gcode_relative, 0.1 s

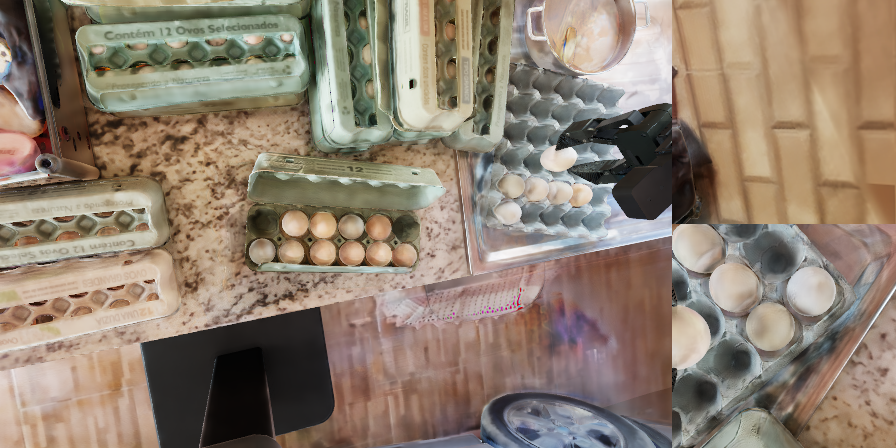R 313 -610 137, -1 1 -100, 84 54 0, 40. L 488 322 287, 92 -30 -25, -31 -95 -1, 95. Camera 307 -89 694, -7 -22 -97, -14 -96 23

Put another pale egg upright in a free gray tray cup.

T1 G91 G1 X0.0 Y0.0 Z0.0 A0.0 B-0.3 C-0.3 S32.6
